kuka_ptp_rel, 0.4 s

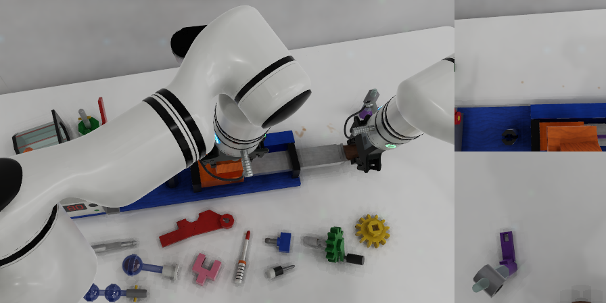R joints 46 110 81 50 30 -68 -69, 459 -214 36, 27 0 -96, -96 0 -27, 26. L joints -84 -112 -56 -52 129 -84 -63, 425 2 145, 26 1 -97, 2 -100 -1, 44. Camera 110 55 785, 45 -7 -89, -15 -99 0

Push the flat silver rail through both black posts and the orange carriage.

R: PTP_REL {A1 0.55, A2 -0.92, A3 -3.05, A4 -0.02, A5 2.23, A6 0.73, A7 1.78}
R: GRIP(0.0)
L: PTP_REL {A1 -0.69, A2 0.93, A3 2.18, A4 -0.03, A5 -2.31, A6 1.10, A7 -0.87}
L: GRIP(39.3)
